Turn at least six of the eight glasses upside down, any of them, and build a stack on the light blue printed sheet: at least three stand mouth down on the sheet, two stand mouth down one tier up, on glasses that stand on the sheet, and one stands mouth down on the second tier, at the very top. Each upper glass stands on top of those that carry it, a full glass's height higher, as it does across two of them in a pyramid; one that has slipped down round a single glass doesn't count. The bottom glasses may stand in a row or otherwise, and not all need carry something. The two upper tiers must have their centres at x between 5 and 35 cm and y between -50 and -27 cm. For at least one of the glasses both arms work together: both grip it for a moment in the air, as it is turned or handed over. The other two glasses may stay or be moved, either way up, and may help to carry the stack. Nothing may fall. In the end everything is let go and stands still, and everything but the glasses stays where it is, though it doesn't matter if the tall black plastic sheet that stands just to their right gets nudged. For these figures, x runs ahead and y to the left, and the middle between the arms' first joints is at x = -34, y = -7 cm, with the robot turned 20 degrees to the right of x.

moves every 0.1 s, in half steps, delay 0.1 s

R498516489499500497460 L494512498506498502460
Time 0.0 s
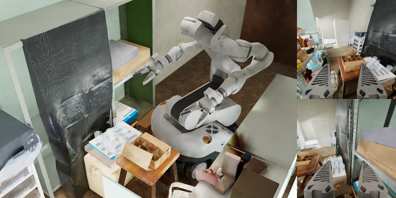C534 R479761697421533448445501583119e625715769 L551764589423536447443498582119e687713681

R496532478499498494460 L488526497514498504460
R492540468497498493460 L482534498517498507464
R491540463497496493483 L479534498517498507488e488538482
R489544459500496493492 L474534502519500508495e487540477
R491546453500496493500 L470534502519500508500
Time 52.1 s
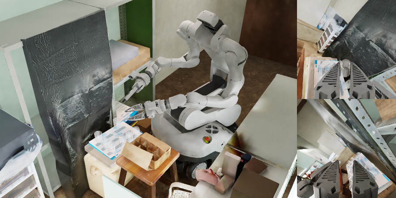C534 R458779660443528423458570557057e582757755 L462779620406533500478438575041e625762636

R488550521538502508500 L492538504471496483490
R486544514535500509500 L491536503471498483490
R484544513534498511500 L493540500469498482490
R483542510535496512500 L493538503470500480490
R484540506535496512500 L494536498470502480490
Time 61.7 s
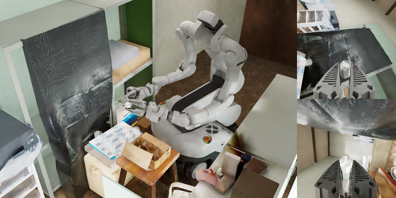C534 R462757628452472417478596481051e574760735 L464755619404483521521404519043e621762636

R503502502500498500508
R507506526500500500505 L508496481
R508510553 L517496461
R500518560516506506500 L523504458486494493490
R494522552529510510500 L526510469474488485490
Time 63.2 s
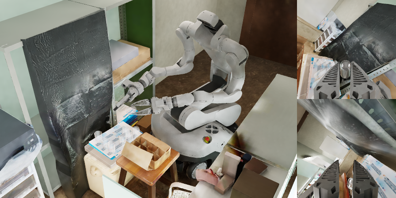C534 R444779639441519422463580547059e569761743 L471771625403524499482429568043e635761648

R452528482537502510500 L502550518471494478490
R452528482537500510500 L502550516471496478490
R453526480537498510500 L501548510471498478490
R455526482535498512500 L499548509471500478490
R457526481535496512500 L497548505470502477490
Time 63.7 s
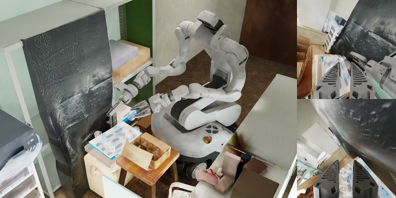C534 R434789635438539432458557571059e556762738 L471783631409540488468453582043e632761647

R458526484537496510500 L496546502468502479490
R461522486535496512500 L496542499470504480490
R467516488531494511500 L497538498473504482490
R477508492522496507500 L497524493480502487490
R479506495519496508500 L500522493482504488490
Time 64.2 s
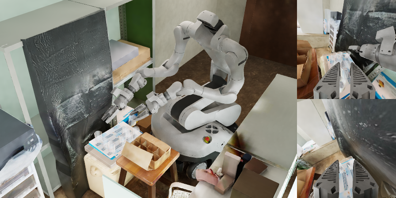C534 R427798632437553443451530582059e543761732 L469793632416551479465480592043e624762643

R483510493520496509500 L500520493482504488490
R483508496519496508500 L500520493483504489490
R485502497516498506500 L500516493486502493490
R487502498514498507500 L501514491489502495490
R489502495514496507500 L500512493493500496490
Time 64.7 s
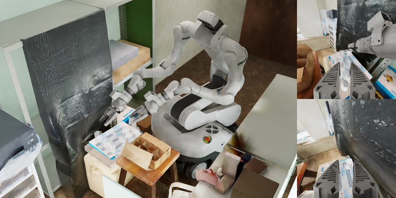C534 R425801631436558450447513584059e537759729 L469796632419554475467494594043e619762640

R488504497516494506500 L500512493493500496490
R487502498517496507500 L501512496493502496490
R487500501513498506500 L502510494495500497490
R491496499505498503500 L502508494
R493494500 L503506495
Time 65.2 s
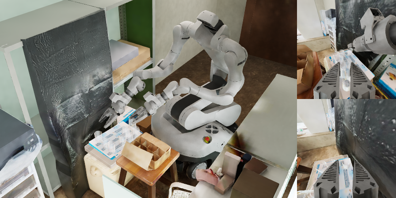C534 R424803631435561455444501583059e534758726 L469798632421555474468499595043e617762639

R496494499 L502502494
R497494498 L502502494
R497494498 L502502494
R497496498 L502502497
hold
hold
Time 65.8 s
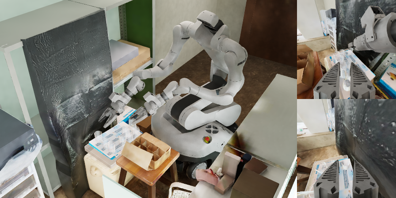C534 R423803631435561455444500583059e533758726 L469798631421555473468499595043e617762639

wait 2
L500508500
L498516499
L497516501
L497514501
L498510503
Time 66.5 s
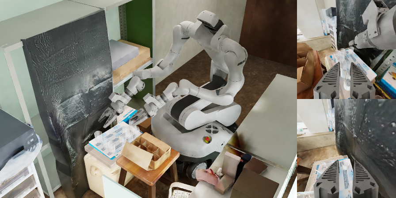C534 R423803631435561455444500583059e533758726 L469801631421555473467500594042e618762639

L498506503
L498502503
L497502505
L497500505502502501515
L499498504502502501515
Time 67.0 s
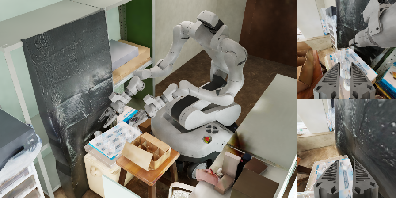C534 R423803631435561455444500583059e533758726 L469803631421555473467500595044e618762638

L498498503500502500511
hold
hold
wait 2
L509488504
L517474504
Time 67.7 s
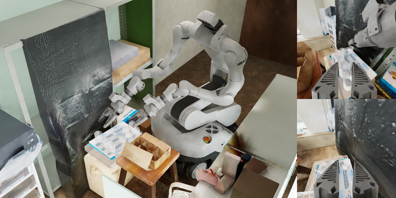C534 R423803631435561455444500583059e533758726 L469802631421555474468500595055e618762638

R492516494 L522468503507500504500
R483532489 L526468501514500507500
R476542486 L526468501519502511500
R474548485 L526468501524504511500
R474550485 L528466497525504512508
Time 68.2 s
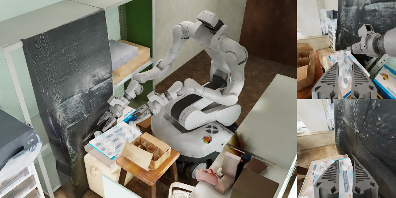C534 R420810628435561455443500582059e531757725 L473794632417553481470487595055e626762639

R477546484 L528466497523504513508
R480534487 L527468496523504513505
R485524487 L524466492524504514500
R491510492 L526464491525504512500
R494502494 L526464491524504511500
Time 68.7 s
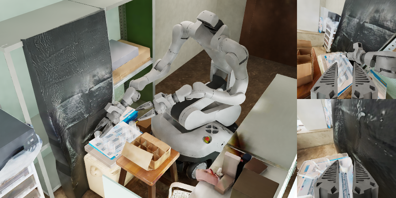C534 R415820626435561456444500583059e529755721 L479784630411545496477463590063e637760639

R498500496499500502480 L524466490524504511500
R499500497500500500480 L522468488524504511500
R501500498498500499488 L520468485524502511500
R501500498498500499488 L518468483525502512500
R503482499498500499488 L516468484525502512500
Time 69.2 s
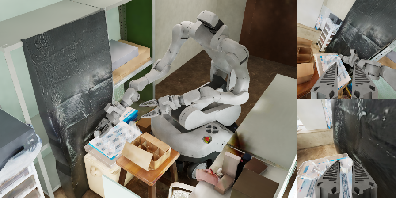C534 R415820625435561455443500582051e529755720 L484774626406534507485442580063e644759640

R502462501 L517474482524504511500
R506452506492506497490 L513474480524504511500
R510452507487508494490 L507474478524502511500e492504509
R521454505475510490490 L503470478525502512500e485506504
R523450506467512488490 L498470477525502512500
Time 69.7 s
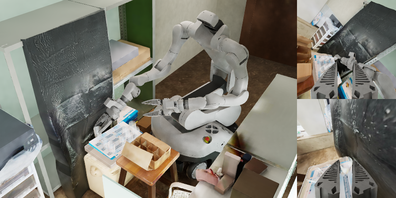C534 R415809625434559453447508584051e531756722 L488766621404521516495425566063e645758641

R530452508465514488490 L491474477524502511500
R533448508465512491490e563518511 L487476479524502514500
R538450511465510491490 L481480482524502514500
R542448509463508490490 L475486483525500512500
R545450511463506490490 L472488488525500512500e477504484
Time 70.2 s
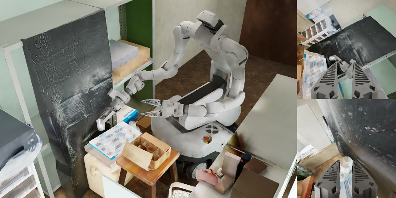C534 R422794627434548443457538582051e543760726 L485760617403505522506412548063e640760640

R546450514462506492490 L471492490524500514500e478504483
R548452515464506493490 L474500492523502513500
R548452515464504493490 L475498498523502513500
R549454516462502492490 L477498502524500514500
R549456516464502493490 L480498501525500512500
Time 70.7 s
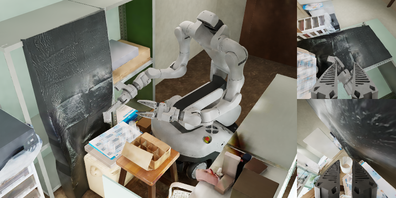C534 R433780629434531432462565566051e559762731 L479758616403489523517405528063e634761638

R552460516464500493490 L487500498514500507500
R549460516464498493490 L494498498
R548464515464496493490
R549464513464496493490
R547470512465494491490
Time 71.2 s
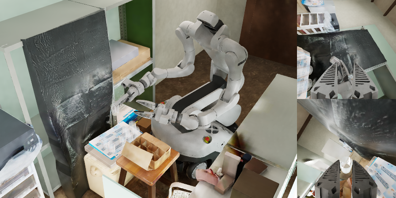C534 R446768630438510423465585539051e573760736 L477758617404482522522404519063e631761638

R544472510465492491490
R540478505465492491490
R534482503470492492490
R521492505480494494490
R518494502483494493490
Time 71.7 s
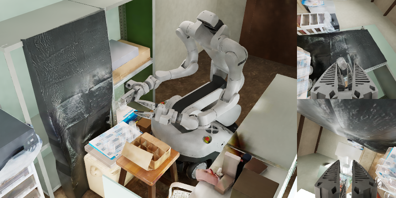C534 R456760630444490418469594510051e579759737 L477758616404483521522404519063e631761638

R518494498480492494490
R517496497480492494490
R509494497484494494490
R506492494486494496490
R506494494486494496490
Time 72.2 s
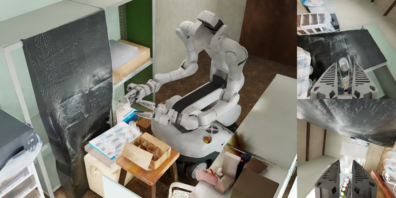C534 R461758629449480417473596493051e578759737 L477758616404483521522404519063e631761638

R503496495486492496490
R503494495486492496490e479506503
R503494495486494496490
R503496495492496497490
R499498497
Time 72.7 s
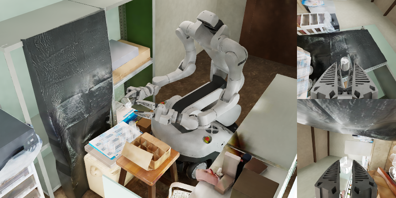C534 R462758628452473416478596481051e574760736 L477758616404483521522404519063e631761638

R501496498
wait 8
L473496504
L447492510
L440490510
L445490506
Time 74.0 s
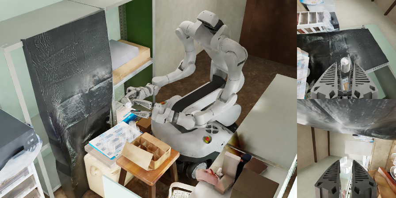C534 R462757627453472416478596480051e574760736 L470757618404482522522404519063e627762638

L463494502
L476496500
L488500499501500498468
L496502499501500498469
L500502500500500500487
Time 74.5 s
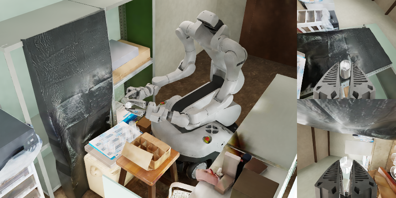C534 R462757627453472416478596480051e574760736 L463756619404482521522404519045e620762637

L501502498500500500488
L501502498500500500488
hold
R500500500500500500514
R501500503500500500508
R504506529500500500506 L509498480
R508514553 L518494459
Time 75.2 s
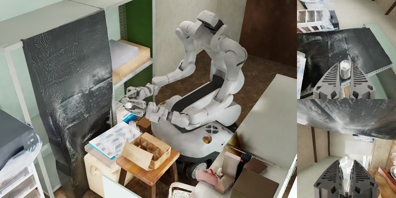C534 R463757628453472416478596480059e574760737 L464756618404482521522404519044e621762637

R507520565 L519494457488494492490e522498486
R510522560501502498500 L516494470474488485490
R514522562501504498500 L517494492468484483490
R517524564 L518496509469484482490
R521526565503504499500 L513502528472486481490
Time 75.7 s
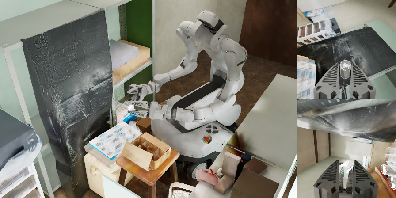C534 R465760642452471417478595480059e578759745 L467755612401496515509408537044e626762637

R524526564 L507508533472488481490
R523524559503504499500 L502514533472490481490
R525524553 L500516529472490481490
R521522543500504500500 L498520525472490481490
R518520538503506499500 L497524522473492479490
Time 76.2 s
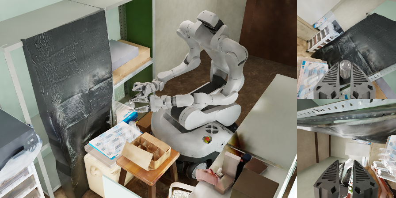C534 R472764656450471418477595480059e585756752 L467759620401517504489421560044e629762645

R508516524 L497528519471492478490e494500491
R501508513 L497530519471494478490e490500486
R497506505 L496528509470496480490
R497506505 L493528507470498480490
R498504503 L494530506470500480490
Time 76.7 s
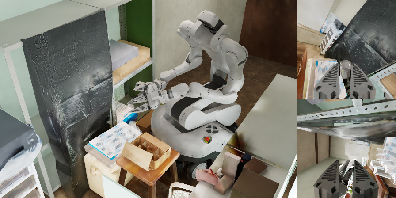C534 R474766659449472419477596482059e588755754 L466768625407535493472443577044e626762643

R498502503 L492530504470500480490
L493530500470500480490
L494528498470502480490
L497516498482502488490
L495512497482502491490
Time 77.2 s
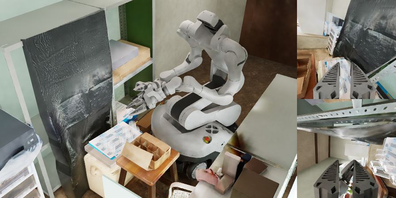C534 R473766659448472419477596482059e588755754 L465776627414548483465469588044e617762639

L498518496477502487490
L498516496482504488490
L496510495483504489490
L498510496481504489490
L498510496481504489490
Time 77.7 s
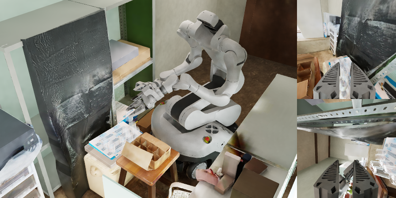C534 R473766659448473419477596482059e588755754 L464780627418553478466487593044e611761635

L500508493486502493490
L499506494489502495490
L499510494492502494490
L499508494493500496490
L499502497
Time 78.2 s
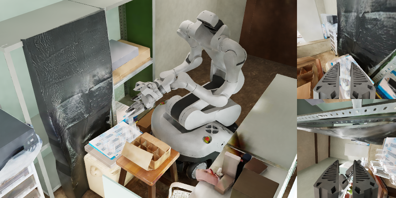C534 R473766659448473419477596482059e588755754 L464783627421555475468498595044e607760632

Le498498489
Le499498487
L499496494
hold
hold
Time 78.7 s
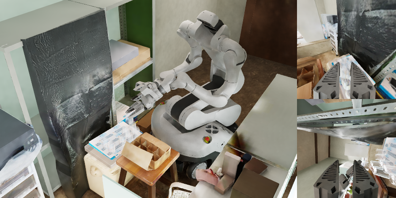C534 R473766659448473419477596482059e588755754 L464783626421555473468500595044e606760631

hold
hold
hold
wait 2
L498510499
L498518499
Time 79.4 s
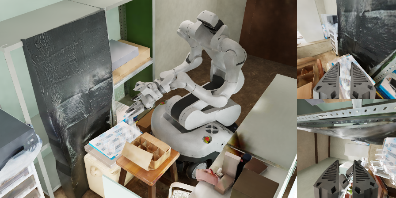C534 R473766659448473419477596482059e588755754 L464783626421555473468500595044e606760631

L497524501
L499522502
L499518504
L499516504
L501512503
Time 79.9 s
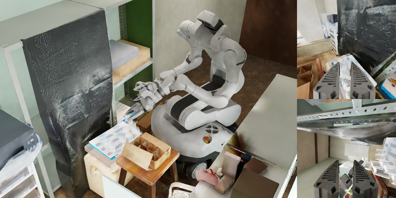C534 R473766659448473419477596482059e588755754 L463786625421555473467500595044e607760629

L501510503
L502506504500502500514
L502506504500502500513
L502504504500500500510
L501504506
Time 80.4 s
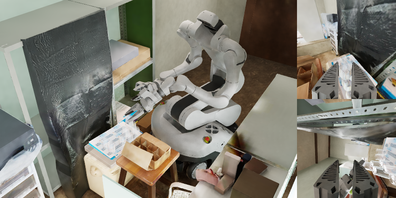C534 R473766659448473419477596482059e588755754 L463787625421555473468500595055e608760629

L501502503
hold
L514492504
L528482509
L544476513499500502500
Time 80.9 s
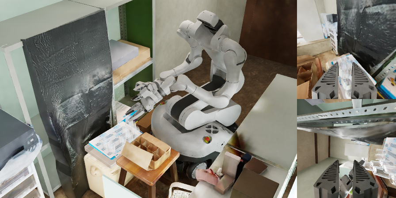C534 R473766659448473419477596482059e588755754 L464786627421555473468500595055e610760630

L554476517499500504500
L559484520498500506500
L555490518497500508500
L541496511497500505500
L535498509497500505500
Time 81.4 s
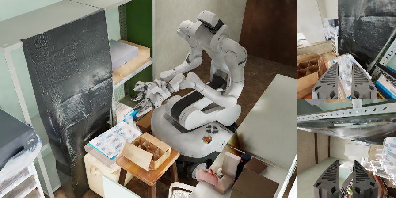C534 R473766659448473419477596482059e588755754 L476781631418550473468499595055e622761631

L530496508497500508500
L529498507498500506500
L523498508
L514498507499500502500
L511498505498500503500
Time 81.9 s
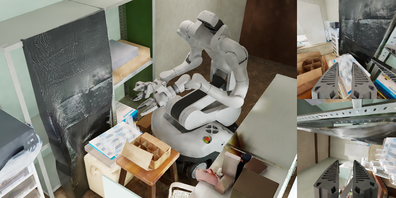C534 R473766659448473419477596482059e588755754 L483780633416546472468500595055e631760630

L513498502498500506500
L513498502
L513500506499500504500e524496504
L512496508498500506500
L509500508
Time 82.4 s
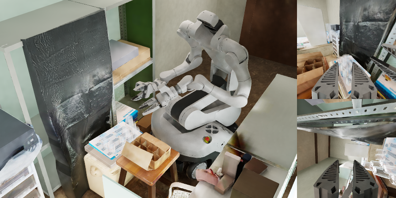C534 R473766659448473419477596482059e588755754 L486780633414542471468500595055e636759629

L505502503
hold
hold
hold
hold
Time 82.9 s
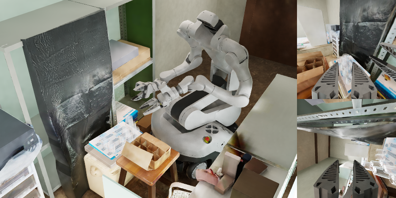C534 R473766659448473419477596482059e588755754 L486780634414542471468500595055e638758629

hold
hold
hold
hold
hold
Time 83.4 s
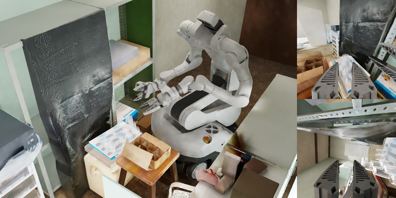C534 R473766659448473419477596482059e588755754 L486780634414541471468500595055e638758629

hold
hold
hold
hold
hold
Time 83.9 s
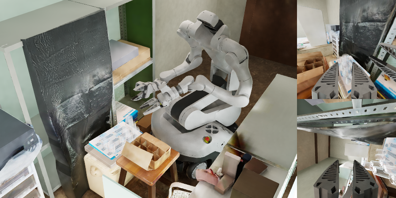C534 R473766659448473419477596482059e588755754 L486780634414541471468500595055e638758629

done
